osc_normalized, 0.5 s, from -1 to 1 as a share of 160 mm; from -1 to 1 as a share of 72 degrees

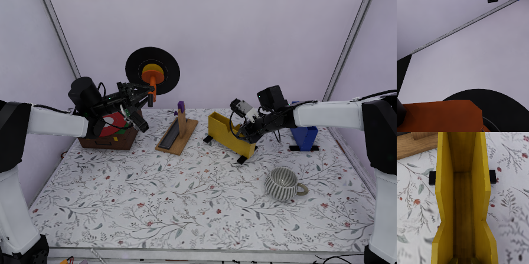R 455 -136 112, 48 50 -73, 76 -65 5, 39. L 444 166 298, 37 -92 13, 46 6 -88, 20. Camera -166 -6 654, 76 3 -65, 3 -100 -2

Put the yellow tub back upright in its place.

[-0.002, 0.004, 0.010, 0.001, 0.002, 0.002, 1.00, 0.000, 0.000, 0.000, 0.000, 0.000, 0.000, 1.00]
